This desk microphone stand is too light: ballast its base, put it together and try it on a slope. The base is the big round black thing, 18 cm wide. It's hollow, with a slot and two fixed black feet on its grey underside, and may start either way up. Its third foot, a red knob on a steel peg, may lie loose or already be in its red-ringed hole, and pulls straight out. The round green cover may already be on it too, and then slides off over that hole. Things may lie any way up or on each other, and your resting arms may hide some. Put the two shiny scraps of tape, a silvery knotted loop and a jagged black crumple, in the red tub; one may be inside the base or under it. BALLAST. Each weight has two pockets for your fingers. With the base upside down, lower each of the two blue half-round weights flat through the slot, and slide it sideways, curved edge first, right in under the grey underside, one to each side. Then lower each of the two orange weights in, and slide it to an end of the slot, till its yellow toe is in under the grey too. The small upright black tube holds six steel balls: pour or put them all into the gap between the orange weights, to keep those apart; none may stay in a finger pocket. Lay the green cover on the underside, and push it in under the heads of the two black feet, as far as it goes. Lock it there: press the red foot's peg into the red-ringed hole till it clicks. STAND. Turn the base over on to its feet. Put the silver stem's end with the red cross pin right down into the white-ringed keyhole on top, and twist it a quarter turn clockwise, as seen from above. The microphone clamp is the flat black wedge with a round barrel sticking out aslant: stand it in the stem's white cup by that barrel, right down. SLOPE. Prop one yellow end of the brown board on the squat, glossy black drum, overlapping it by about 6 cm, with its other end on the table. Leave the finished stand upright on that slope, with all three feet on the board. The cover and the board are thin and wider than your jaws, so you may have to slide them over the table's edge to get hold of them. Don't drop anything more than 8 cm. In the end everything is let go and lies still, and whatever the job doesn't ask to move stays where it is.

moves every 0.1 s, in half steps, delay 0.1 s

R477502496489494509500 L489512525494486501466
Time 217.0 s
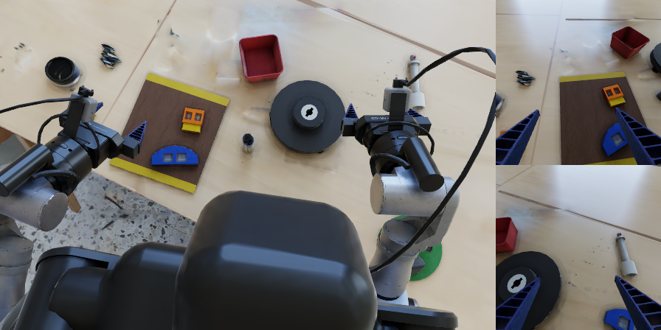C578 R564711330501559581600497501104e558704226 L430709324535557575591497459104e392685214

R453506493480490518500 L477524549486472500466
R449502497476490519500e543482558 L480526558486472498480
R447506496474488517500e551476559 L478526559486472500500
R447506498473486511500 L478528559484470500500
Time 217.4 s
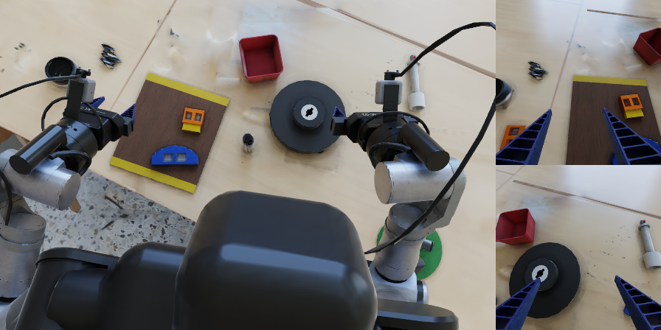C578 R553713328486571569599512508104e563702235 L424715335518565574598494481071e394690226

R443508498471486511500 L480526558486470500500
R444512504470490503500e522466570 L478528559486470500500
R443518508470492497500e554448571 L478530559484470500500
R459520509477494490500 L478528559484470500500
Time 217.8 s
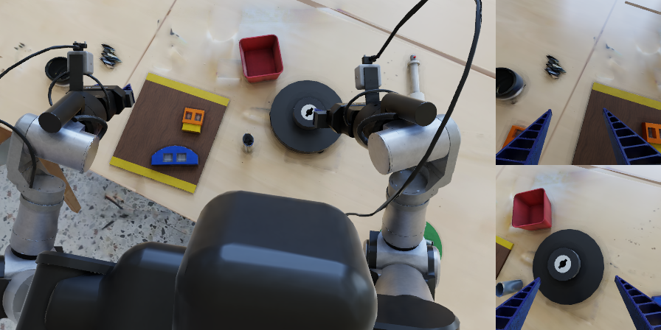C578 R541715328478584550598519511104e567695249 L418721347501573568600494505071e399693244

R477518509486500485500 L480528557486470500500
R479518506489502487500e516466538 L478530557484470500500
R481516506488502485500e515462543 L478530557484470498500
R481516506489502487500 L478526553486470500500
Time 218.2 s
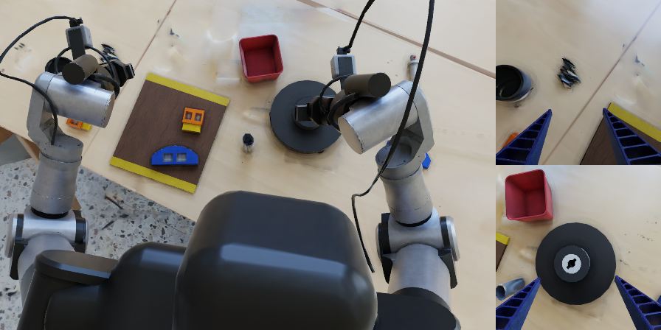C578 R536719330487590542599510508104e572688258 L413727359487580559596495528071e405692261

R483514506491502489500 L482524542488476499500
R486512504493504491500e503476526 L488520534490482499500
R492506503497502494500e516476516 L492512519494490501500
R498506502498500496500 L496508517494492501500
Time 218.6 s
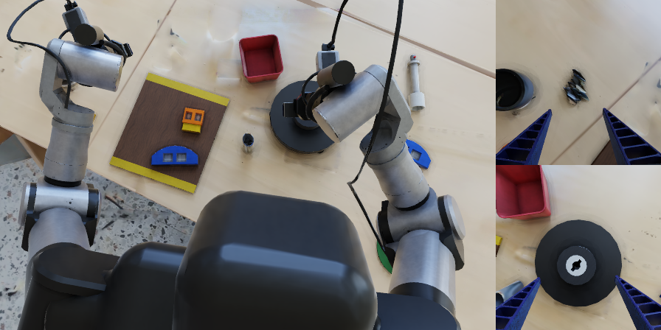C578 R533721331493592538600505505104e571683264 L410730366480584551591497541071e410688272

R496506502497500494500 L494510517494488499500
R492506501497502494500 L494508517496490498500
R492506501e516472516 L493510513496492500500
R496504500498500498500e526466517 L495506513496494500500
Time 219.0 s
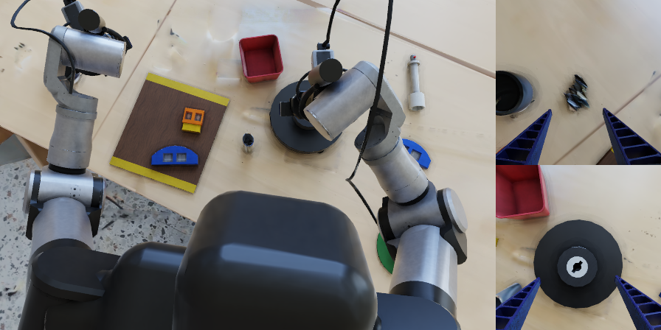C578 R531722331496593536600503504104e572681266 L408732369476585546588499548071e413686277

R504502504 L499506510498496500500
R496504502498500496500 L497504508498496500500
R498504500e512474515 L499506506498494498500
R496502500e518468514 L497504510498494500500
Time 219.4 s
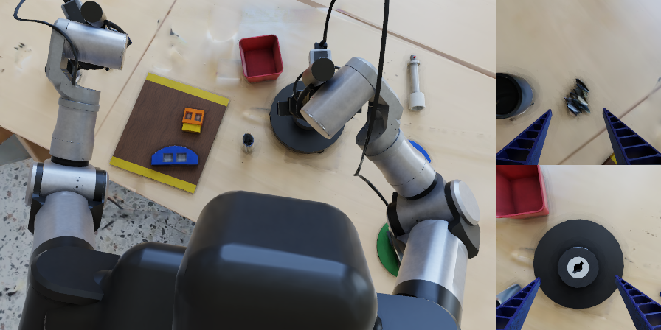C578 R530723331497594535600501504104e574676268 L407733371475586544586500551070e414684280

R504502504500500496500 L499504508
L500502504
hold
hold
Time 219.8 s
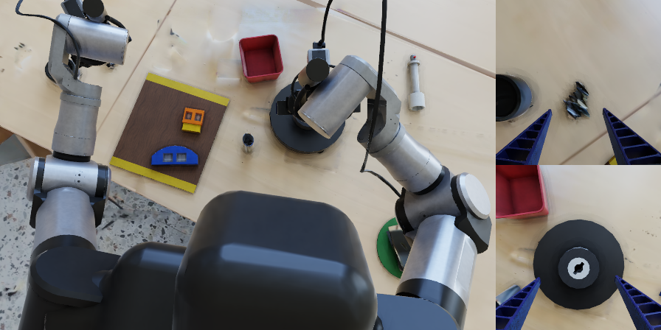C578 R531723331499594535600500504104e576673270 L407734372474587543586500552070e415683281

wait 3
L500504502500500500495
L498508502500500498495
L498508502
L498506502
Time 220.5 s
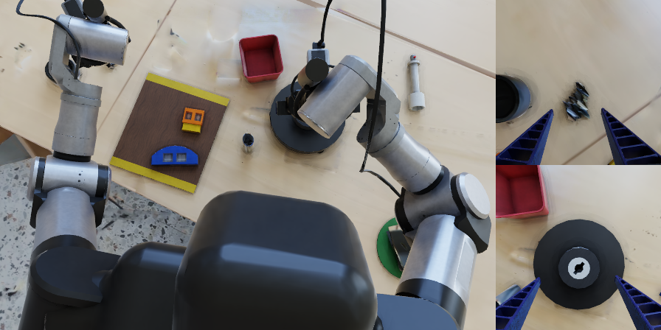C578 R531723331499594534600500504104e576673270 L406735372474587543585500552066e415683281

L498506502
L498508504
L500510504
L500508502
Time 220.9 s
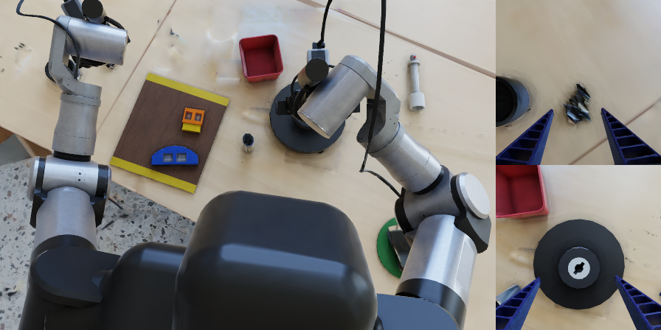C578 R531723331499594534600500504104e576673270 L406737373474587543585500552066e416683281

L500506502
L498508502
L498508502
L498506502
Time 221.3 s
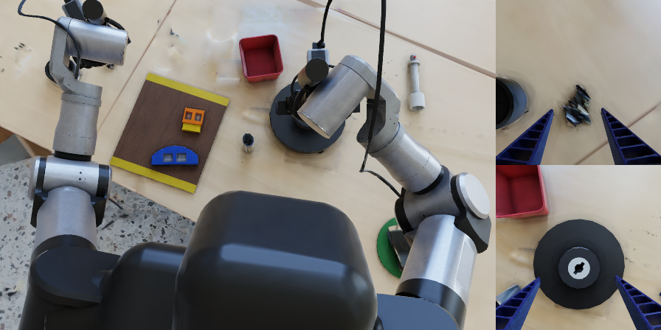C578 R531723331499594534600500504104e576673270 L405738373474587543585500552066e416683281

L500508502
L500508502
L500510500
L500508500
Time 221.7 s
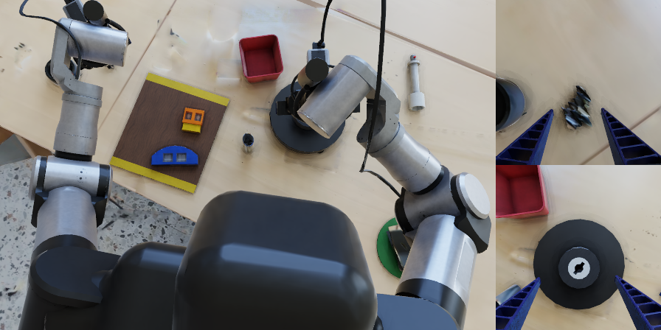C578 R531723331499594534600500504104e576673270 L405740374475587543585499552066e416683281

L500508500
L500510500
L500512500
L500508500
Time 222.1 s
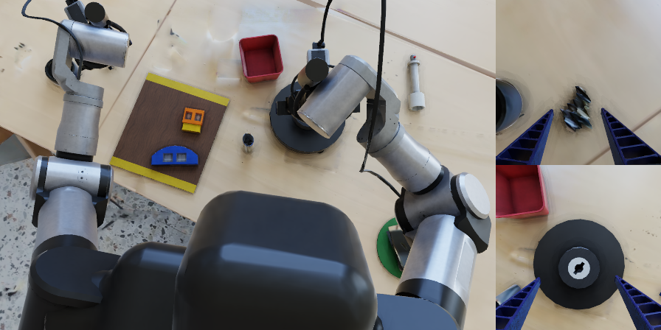C578 R531723331499594534600500504104e576673270 L406742374475587543586499552066e417683281

L498508498
L500510498
L500512498
L500510498
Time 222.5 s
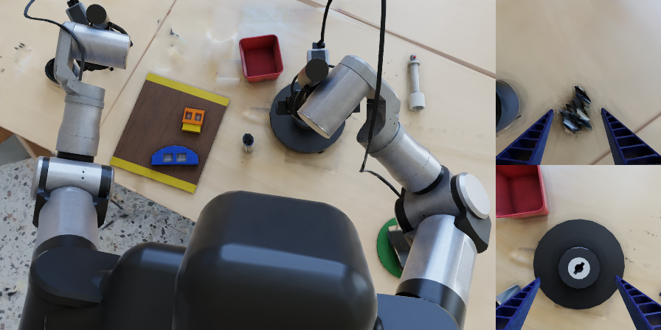C578 R531723331499594534600500504104e576673270 L406743374475587543586499552066e417684281

L498510498
L500510498
L500512498
L500510498
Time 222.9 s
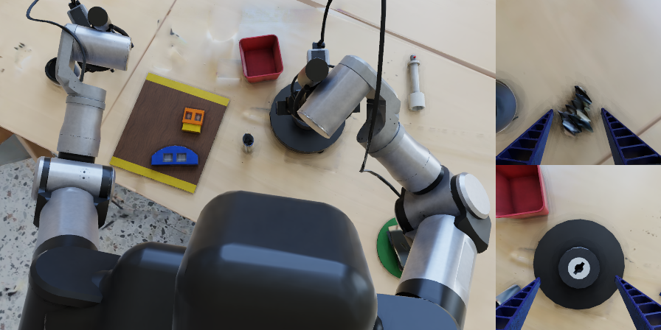C578 R531723331499594534600500504104e576673270 L406745374475587543586499552066e417684281

L500500500
L500500500
hold
hold
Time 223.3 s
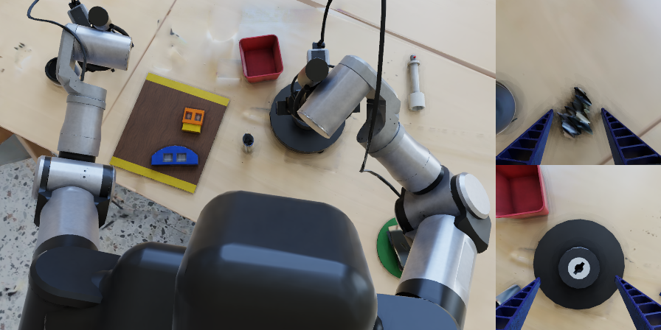C578 R531723331499594534600500504104e576673270 L405745375474587543586499552066e417684281

hold
L500500498
L500500498500500500495
L500498500500500500495
L500498500500500500495
L500500500500500500495
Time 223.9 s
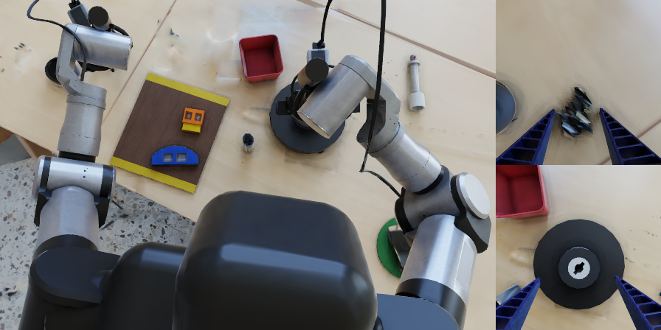C578 R531723331499594534600500504104e576673270 L405745375474587543586500552061e417684281

L500500500502500500495
L500500500502500500495
L500498500500500500495
L500498500500500500495
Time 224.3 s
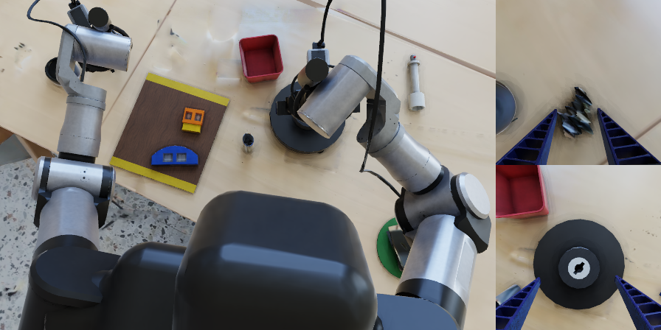C578 R531723331499594534600500504104e576673270 L405745375474586543586499552053e417684281

L500500500500500500495
L500500500500500500495
L500500500500500500495
L500500500500500500495
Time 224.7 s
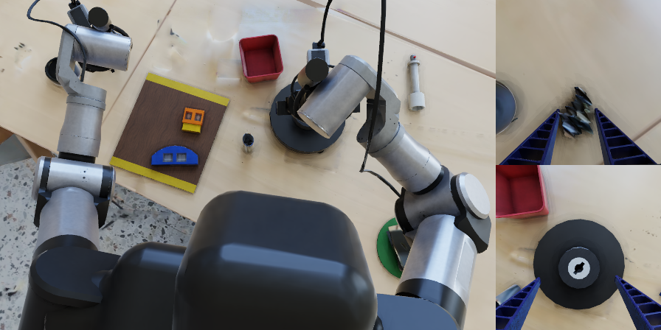C578 R531723331499594534600500504104e576673270 L405745374474586543586499552046e417684281

L500500500500500500495
L500500500500500500495
L500500500500500500495
L500500500500500500495
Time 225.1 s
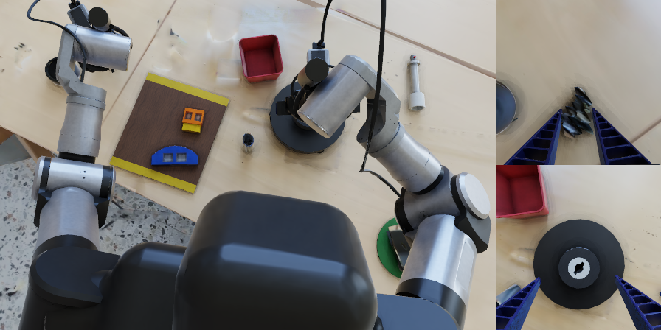C578 R531723331499594534600500504104e576673270 L405745374474586543586499552040e417684281

L500500500500500500495
L500500500500500500495
L500500500500500500495
L500498500500500500495
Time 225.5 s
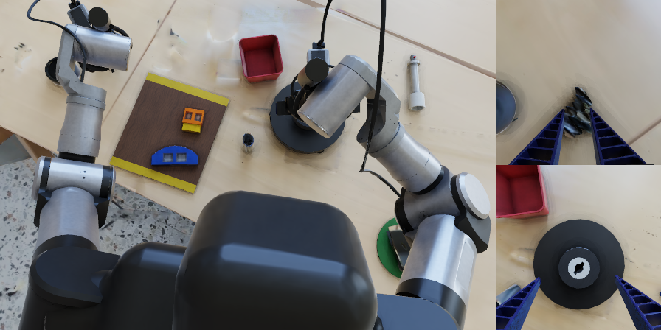C578 R531723331499594534600500504104e576673270 L405745374474586543586499552034e417684281

L500500500500500500495
L500500500500500500495
L500498500500500500495
L500498500500500500495
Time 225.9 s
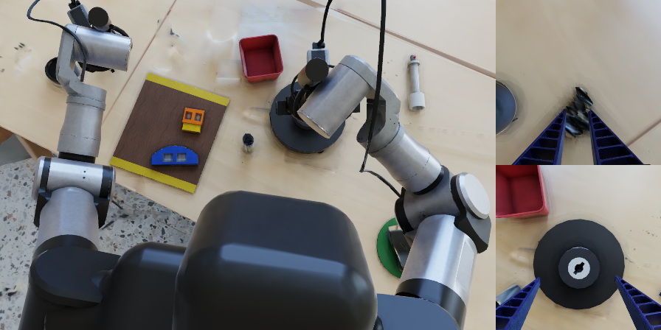C578 R531723331499594534600500504104e576673270 L405745374474586543586499552031e417684281

L500500500500500500495
L500500500500500500509
hold
hold
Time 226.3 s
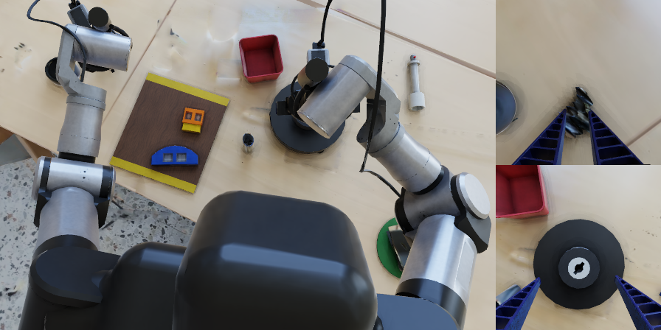C578 R531723331499594534600500504104e576673270 L405745374474586543586499552031e417684281

hold
L500490500
L500482500
L500444502
L500410504
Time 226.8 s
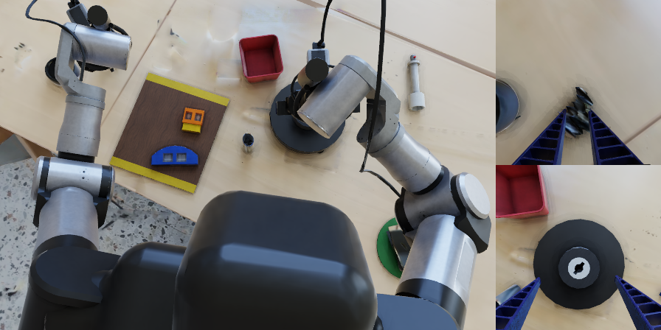C578 R531723331499594534600500504104e576673270 L405738373474587542585500552031e416682282

L501412510
L501438506
L500470502
L500488504
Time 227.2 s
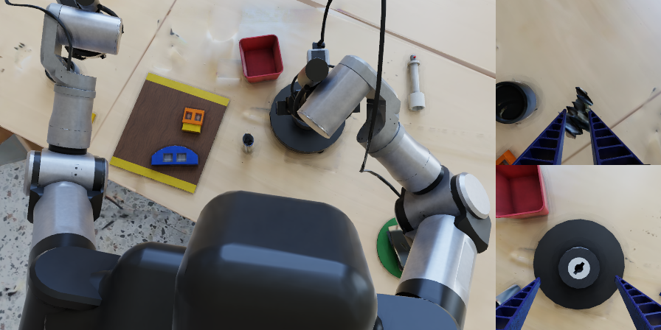C578 R531723331499594534600500504104e576673270 L405727374474586543586500552031e415680284

hold
hold
L529500507500510498500e506500503
L607502524500534496500e526496513
L705500536500564496500e551490527
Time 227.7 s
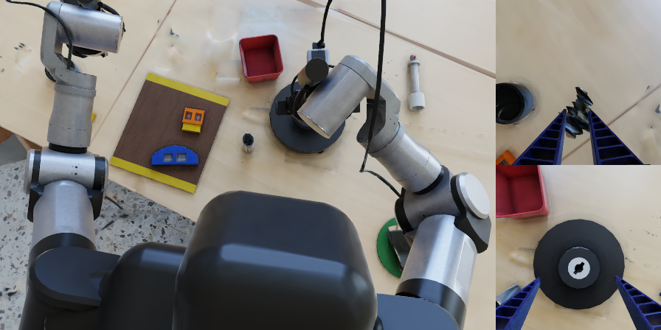C578 R531723331499594534600500504104e576673270 L415728377480587545591499542031e418679286

L774496526500586496500e570482535
L802490501500596498500e581476537
L795486472502596502500e584470533
L756484450504586504500e577472524
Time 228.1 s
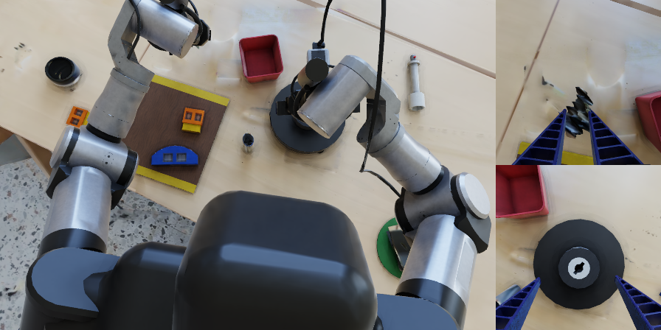C578 R531723331499594534600500504104e576673270 L476726377515587546597497475031e432675291

L691488445505568506500e560476516
L611492462504540504500e535484508
L539498486502514502500e512494503
L506500499
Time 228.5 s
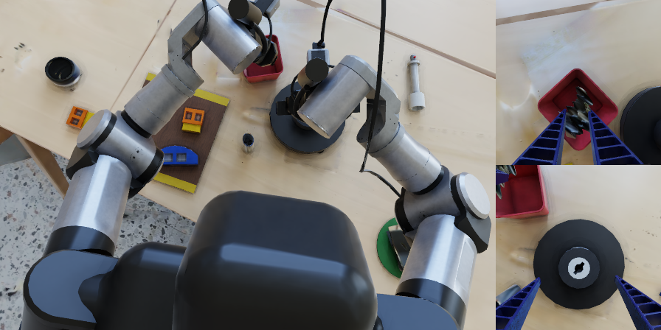C578 R531723331499594534600500504104e576673270 L503725368527587541583500445031e441672294

hold
hold
hold
L502520502
L500536502
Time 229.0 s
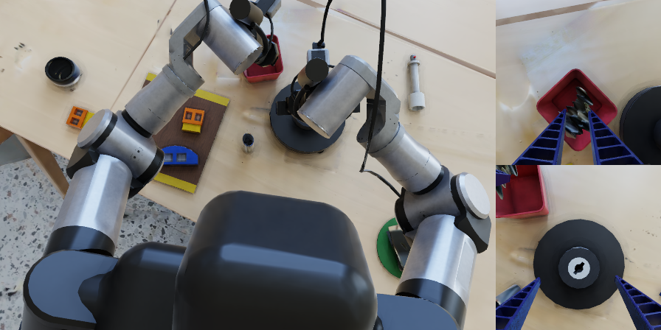C578 R531723331499594534600500504104e576673270 L504725369528586542583500444031e442672294

L496542500
L496526500
L498520500
L498520500
